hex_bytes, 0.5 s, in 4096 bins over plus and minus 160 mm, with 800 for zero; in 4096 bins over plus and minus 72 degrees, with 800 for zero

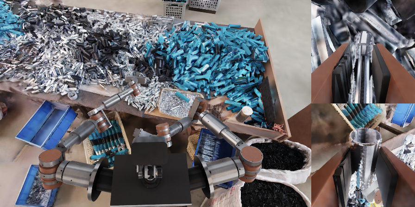R -88 1003 379, -47 77 44, -80 -57 15, 21. L -138 1160 930, 9 69 72, 99 1 -13, 17. Camera 1222, 0 86 51, 100 0 0

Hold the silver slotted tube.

8007FC8127FD8027FDFFF87980071C7FD7FA7FBFFF
